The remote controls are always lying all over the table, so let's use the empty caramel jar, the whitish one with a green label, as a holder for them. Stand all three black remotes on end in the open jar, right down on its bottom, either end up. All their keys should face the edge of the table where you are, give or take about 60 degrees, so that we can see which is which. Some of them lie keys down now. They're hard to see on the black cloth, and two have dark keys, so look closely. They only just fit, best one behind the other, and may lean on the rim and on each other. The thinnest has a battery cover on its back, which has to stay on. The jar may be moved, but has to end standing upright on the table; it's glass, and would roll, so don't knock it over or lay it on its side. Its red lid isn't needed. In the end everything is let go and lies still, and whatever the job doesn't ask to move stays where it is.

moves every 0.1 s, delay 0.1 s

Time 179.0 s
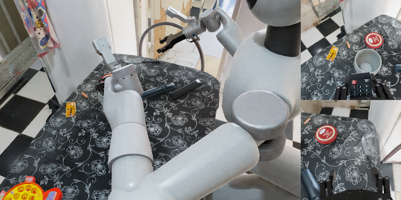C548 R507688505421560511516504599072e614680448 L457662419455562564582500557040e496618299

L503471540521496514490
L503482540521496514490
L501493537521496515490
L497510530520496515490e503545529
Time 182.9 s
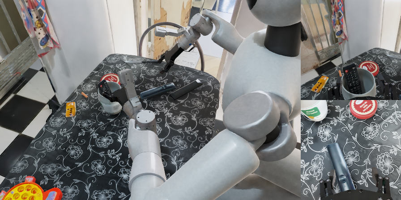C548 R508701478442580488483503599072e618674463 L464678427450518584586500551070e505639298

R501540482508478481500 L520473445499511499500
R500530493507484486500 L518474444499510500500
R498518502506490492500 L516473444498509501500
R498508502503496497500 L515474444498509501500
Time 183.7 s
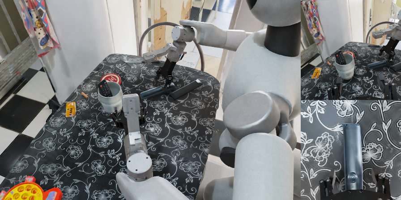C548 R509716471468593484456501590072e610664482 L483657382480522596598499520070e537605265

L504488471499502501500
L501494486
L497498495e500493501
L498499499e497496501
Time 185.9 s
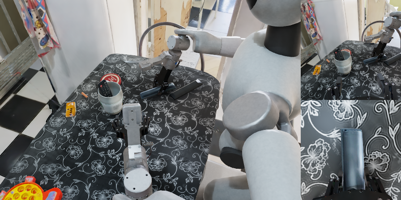C548 R505726469468593484456500590040e607668477 L485652372484523596599500517070e546596263

hold
R500488498498497504490 L500497501500502500500
R499475497496493508490 L501495501501503500500
R497458489492487514490 L501492503502504500500
R495446481489483518490 L501490504502506500500
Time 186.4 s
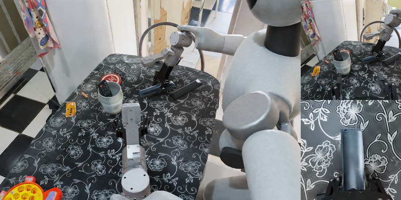C548 R504718466461589476449501586040e609667478 L485651372486523596599499514070e545597263

R493445473488483518490 L500491506502506501500
R491448466488484517490e504493508 L500492508502505501500
R489450458486484516490e496494508 L502494511502506500500
R488454459487484514490 L502494512502506500500
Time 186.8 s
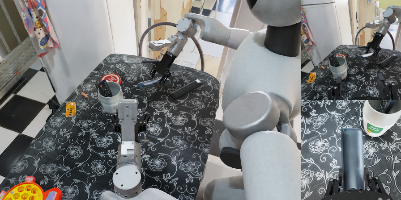C548 R500696453450569448429501571040e612665480 L485648374494520598600500506070e542600264

R486457453485484513490 L502495513502505500500
R484458449484484513490 L502497514502505500500
R484460445482483513490e470503498 L503498514502505500500
R484462444481482512490e466500498 L503498514502504500500
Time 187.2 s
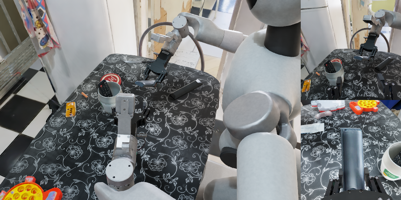C548 R496678432454545423414501551040e604668478 L486647379501518598600500499070e537604265

R485470450482483510490 L503499514502504500500
R486470448479482509490 L502500514501504500500
R489475452478482507490 L502500514501504500500
R490479457478482506490e455494488 L503500514502504500500
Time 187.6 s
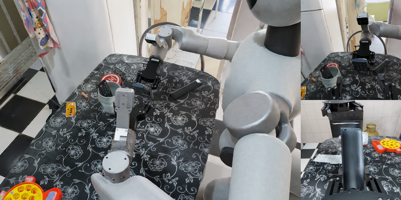C548 R491667410473514405404500527040e589669473 L486647385506516599600500494070e533608266

R493487472483487504490e465485504 L503500511501503500500
R495497486491491502490 L502500507
R497499495496496501490 L500499504
R498500500 L500499502
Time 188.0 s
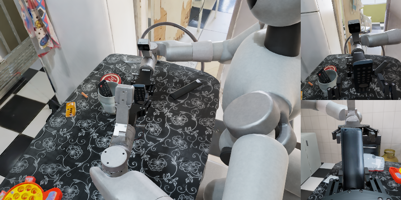C548 R489662400490491401401500510040e576666471 L487648388509515599600500491070e529610267

R500498501
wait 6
L506503510500500499493
L511506521500501499493
L512506523501502499495
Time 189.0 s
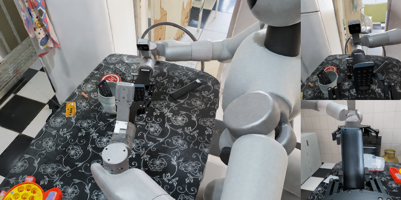C548 R489662400490491401400499510040e576665472 L488648392508515599600500491067e528612268

L509505519
L506504510500500499460
L504503502500500499460
L502503499499500499460
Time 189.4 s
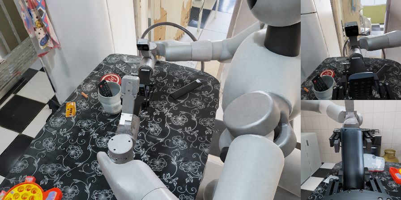C548 R489662400490491401400499510040e576665472 L490649398509514599600500491045e525615270

L502502499499500499463
L501502499499500500463
L501502500500500500463
L501502500
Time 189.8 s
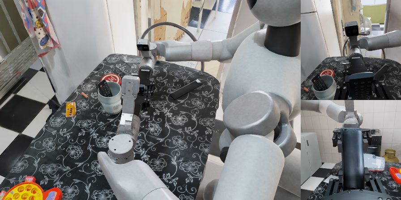C548 R489662400490491401400500510040e576665472 L490649398509514599600500491039e525615270

L501502500
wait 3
R499499501500500500532
R499499501500500500532
R499499501500500500527
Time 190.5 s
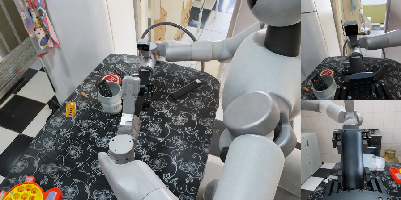C548 R489662400490491401400499510053e576665472 L490650398509514599600500491039e525615270

R501502500500500500509e499495507 L499497500
R501502499e499495507 L499497500
R501503500 L499497500
L499498500
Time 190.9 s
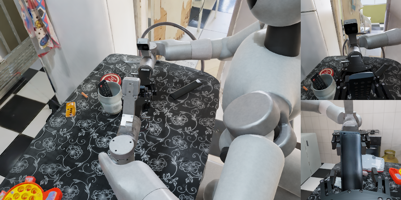C548 R489662400490491401401499510070e575664473 L490650398509514599600499491039e525615270

hold
hold
hold
hold
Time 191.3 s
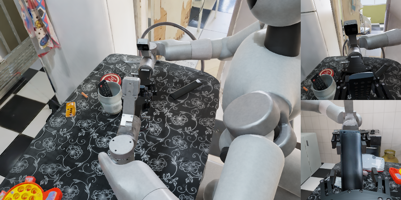C548 R489662400490491401401499510070e575664473 L490650398509514599600499491039e525614270

hold
hold
R502503514506499499500 L496497497497494500490
R505505528511498498500 L492495494495487500490
R510508541518496499500 L484491512494481500490
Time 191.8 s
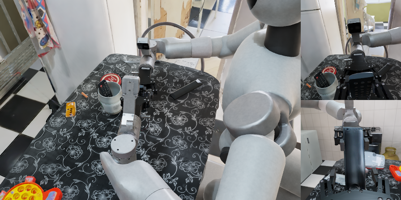C548 R490662403491496400400500509070e575660477 L488649397502517599600499498039e525614269

R514512546523493499500 L476490531492478499490
R515513547526491500500e488414549 L478487543494482500490
R515512546526490501500 L478488548495484500490
R514510542526489502500 L478492551496486499490
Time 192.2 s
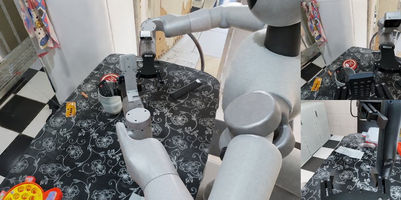C548 R497668419503524403400501497070e572635493 L476646408472528592595499530039e520617274

R514510539526488503500 L478495552496487499490
R515508534525487505500 L476502551496485498490e459538564
R516508530523487505500 L476505551496485498490e467537571
R518510525521486506500 L478519545496484496490
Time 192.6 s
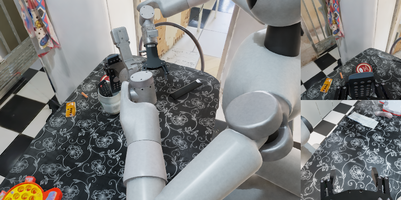C548 R504675434517557419402500479070e566607496 L464646428452535580586500552039e502631296

R519511523520485506500 L477529539495482496490
R519510520519486507500e503471496 L489546523495488496490
R519511520519486508500e506469497 L499556511495494496490
R520510520519485509500 L498562503494494496490e513528514
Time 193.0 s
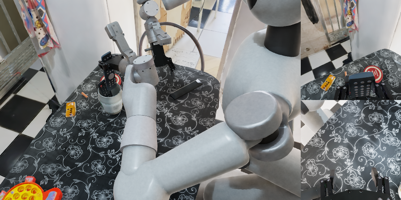C548 R512681444525579444409500459070e567596496 L456659440438542566573499569039e496642318

R520510518518485509500 L499558504495495496490e514529514
R520511518517486510500 L500551504496496495490
R520511517516485511500 L498541504497498496490
R521511516515485512500 L498533504497499497490
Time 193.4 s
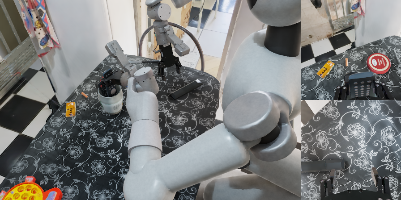C548 R520686453521594473420500440070e573588496 L455680442436549559568499573039e500650324

R521511515514485512500 L497528503497499498490
R516508510510489509500e523506511 L499519503498500498490
R511505505506493507500e519512510 L500512502
R506503501502497503500 L501506501
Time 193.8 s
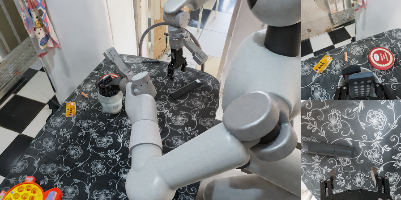C548 R527690459508599494433501426070e581586499 L453689443437553557567499574039e501652326

R503501499 L502504500
L502503500
L502503500
L502503500
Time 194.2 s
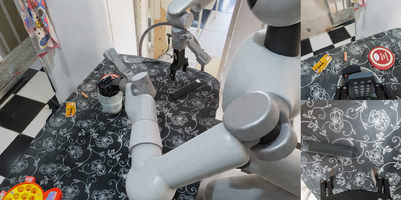C548 R528691459507600495434500425070e583588501 L453690443437553557567499574039e501652327

L502502500
hold
hold
hold
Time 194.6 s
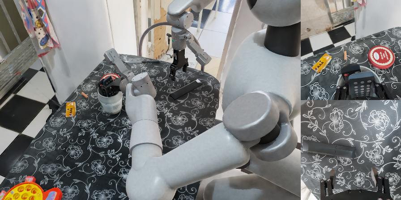C548 R528691459507600495434500425070e583588501 L453691443437553557567499574039e501653327

hold
L500499500499500500517
L500499500499500500517
L500499500500500500514
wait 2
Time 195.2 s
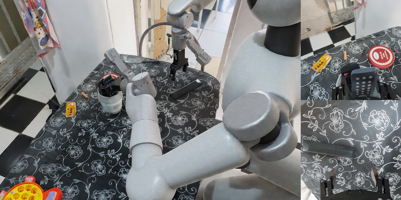C548 R528691459507600495434501425070e583588501 L454690443437553557567500574054e501652326

hold
R505504506500492500500 L506488492501505502500
R510509512500484501500 L513477484503510503500
R516515515500478501500 L518469471505513505517
R519517517501473501500e521522510 L522464462506516505517
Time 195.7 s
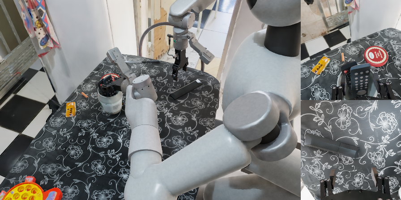C548 R530693462506600497449501414070e586590502 L458684439442549565575499567057e501649317

R519519515500471501500e523528511 L522467454506515504511
R519521512499471501500 L519469450506513505500e524471433
R517522510499471501500 L519474448505512504500e532467436
R515521509498471501500 L519477446505511502500
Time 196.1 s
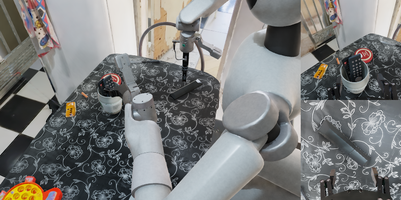C548 R536701470503600502491502400070e594598505 L468670422456539581588499548070e509636290

R513522507498471501500 L517479444504511503500
R513522505499472500500 L515481443504510503500
R512523502498472500500 L515483442504509502500
R509524500498471500500 L515485442503509501500
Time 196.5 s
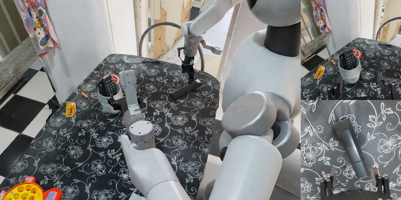C548 R539709474499600502535502406070e599605507 L476659400470530591595499531070e525616271

R508520500498476500500 L515488441503508501500
R507515499499482499500 L513490440503507501500
R503506500500493499500 L508495454501505500500
L503498469500503500500
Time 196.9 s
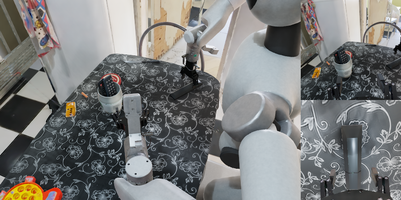C548 R541716474498600499561501421070e599606507 L484653377482523596598500518070e540597265

L502499485
L499502494
hold
hold
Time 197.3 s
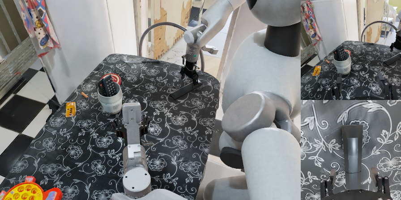C548 R541716474498600499561501421070e598606507 L485652372484523596599500516070e544593264

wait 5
R498513499497501504493
R497526498494502508493
R503528500496502505495
R504524500498501502500
R502513500499500500460e502512500
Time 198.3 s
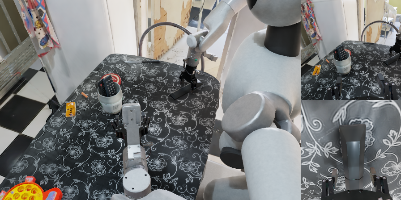C548 R540724473490599493560500420064e600608507 L485652372484523596599500516070e544593264

R502505500500500499460e505510500
R502502500500501500460
R503502500500500500460
R503502500500500500460
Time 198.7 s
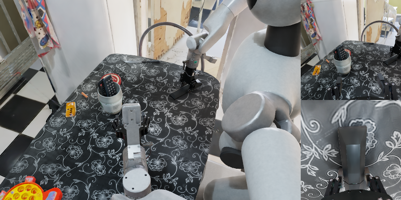C548 R539726473490599493560500420041e600611507 L485652372484523596599500516070e544593264

R503502500501500499460
R503502500
R503502500
R503502500
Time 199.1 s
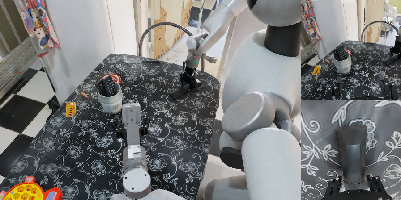C548 R539726473490599493560501420041e601611507 L485652372484523596599500516070e544593264

R503502500
R502490499501507499490 L500498500
R501479498501515498490 L500496500501502500500
R493466493502522497490 L500494502501503501500
R488459489503527495490 L499493503501503501500
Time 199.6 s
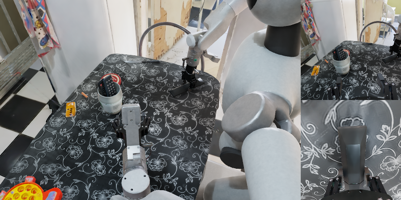C548 R540721472492600496546500411041e601611507 L485652371486523596599499515070e544593264

R481455480502528493490 L500493504501504501500
R477450475502530491490e454472495 L499493504502504501500
R469445469502533489490e438460489 L500493505502504501500
R465441466503536486490e429452481 L500493506501504501500
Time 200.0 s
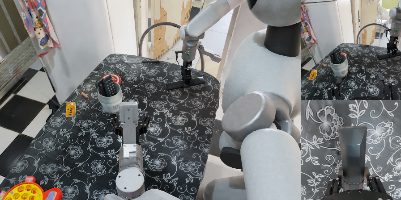C548 R535708465499600497514497401041e594607506 L485650373491521597600499509070e542595264

R462440461502537483490e425448471 L500494508501504500500
R459441456501537482490e426448463 L500494509502503500500
R456444453499536482490e431453457 L500495509502503501500
R455450452497534483490e441463456 L501496509502504501500
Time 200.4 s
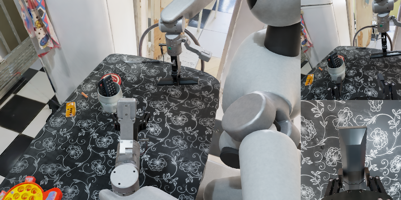C548 R524692451516598491471496404041e573595498 L486648375496519598600499504070e540598264

R456458455495531485490e453477460 L501496510501504501500
R460468460494526487490 L501497510501503501500
R467477465492523489490 L501497510501503501500
R471480464489523490490 L501498510501503500500
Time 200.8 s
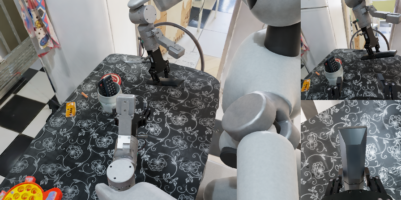C548 R509675432530591472432500427041e556587484 L486648379500518598600499500070e537601265

R474483465487523490490 L500497510501503501500
R475485467485523490490e490507492 L500498510501503501500
R478488469484523491490e495508498 L501498510501503501500
R479492474485523493490 L501498510501503500500
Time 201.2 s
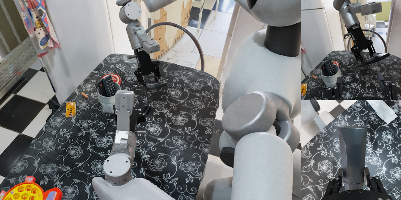C548 R498667416528577443410500456041e551591481 L486648382504517598600499496070e534605266

R484493475482522495490 L501498509
R487495477481522496490 L501498510502502501500
R491497480479521497490 L501499510
R495499482479521498490 L500499510501502501500
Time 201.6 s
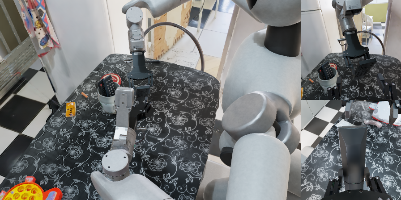C548 R490664405509557419401499488041e554597486 L487648386507515599600499493070e531608267

R499502489484515499490 L500498507
R503501494489509500490 L500498506
R501500497494505500490 L500498504
R502499498 L500498502
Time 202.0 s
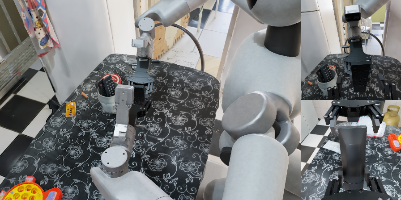C548 R489665401492540409400499509041e560604492 L487648388509515598600499491070e530610267

R501498499 L499498501
R501498499 L499498501
R501498499 L500498501
R501498499 L500498501
L500498501
hold
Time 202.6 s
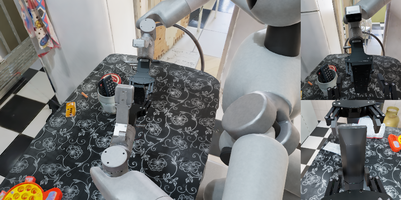C548 R489664401491539408400500509041e561604493 L487648388509515599600499491070e529611267

hold
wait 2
L505503511500501500493
L510506522500501501493
L510504524501501500495
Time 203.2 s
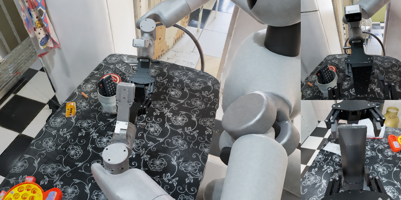C548 R489664401491539408400500509041e561604493 L488649392509515598600500491067e528612268

L507503520
L503502511500500500460
L502500503500500500460
L500501499500500500460
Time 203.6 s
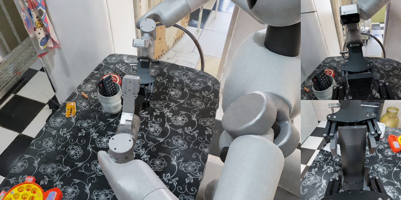C548 R489664401491539408400500509041e561604493 L490649398509515599600501491046e525616270

L500501499500500500461
L501501499500500500461
L501501499500500500461
R500500500500500500530
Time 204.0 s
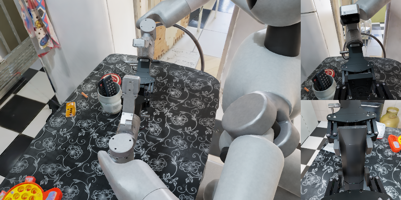C548 R489664401491539408400500509041e561604493 L490649398509514599600501491041e525616270

R499500501501500500530
R500500501501500500526
R500500501500500500508
hold
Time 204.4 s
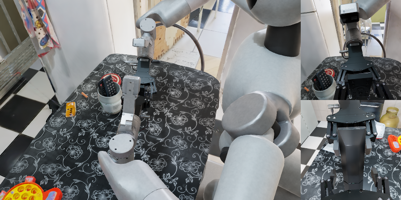C548 R489664401491539408400500509070e561604493 L490650398509515599600501491041e525616270

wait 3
R503499514502504500500 L495497497497493500490
R507499528504509499500 L491495495495486500490
R510497544506514499500 L483491512493481500490
R513496553507516499500 L475488531492478499490
